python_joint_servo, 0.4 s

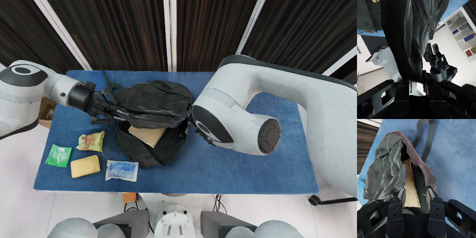R joints -78 24 110 -138 144 205 -122, 404 -65 209, 36 35 -87, -63 -60 -50, 36. L joints 75 23 -59 -126 -39 90 -57, 419 180 264, -31 -91 -26, 77 -41 50, 13. Camera 181 -2 840, 37 0 -93, 1 -100 1
right.servo_j([-1.364, 0.414, 1.921, -2.406, 2.510, 3.571, -2.122])
right.gripper.move(0.036)
left.servo_j([1.314, 0.405, -1.027, -2.198, -0.687, 1.565, -0.993])
left.gripper.move(0.013)

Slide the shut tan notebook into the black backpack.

right.servo_j([-1.364, 0.414, 1.921, -2.406, 2.509, 3.571, -2.121])
right.gripper.move(0.079)
left.servo_j([1.409, 0.336, -1.058, -2.319, -0.745, 1.611, -0.755])
left.gripper.move(0.055)
